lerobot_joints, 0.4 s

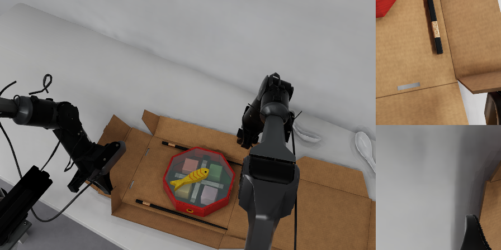R joints 15 131 -111 13 66 92, 464 -119 63, 7 26 -96, -98 -14 -11, 41. L joints -25 83 -34 -42 46 95, 159 104 74, -11 -48 -87, -99 5 10, 0. Camera -201 -297 984, 54 28 -79, 46 -89 0
{"right_j1.pos": 15.1, "right_j2.pos": 131.4, "right_j3.pos": -111.2, "right_j4.pos": 13.4, "right_j5.pos": 66.5, "right_j6.pos": 92.1, "right_grip.pos": 42, "left_j1.pos": -24.9, "left_j2.pos": 83.2, "left_j3.pos": -34.5, "left_j4.pos": -41.7, "left_j5.pos": 46.2, "left_j6.pos": 94.8, "left_grip.pos": 0}

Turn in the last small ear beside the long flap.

{"right_j1.pos": 15.1, "right_j2.pos": 131.4, "right_j3.pos": -111.2, "right_j4.pos": 13.4, "right_j5.pos": 66.5, "right_j6.pos": 92.1, "right_grip.pos": 42, "left_j1.pos": -26.6, "left_j2.pos": 85.3, "left_j3.pos": -36.3, "left_j4.pos": -41.1, "left_j5.pos": 46.7, "left_j6.pos": 92.1, "left_grip.pos": 0}
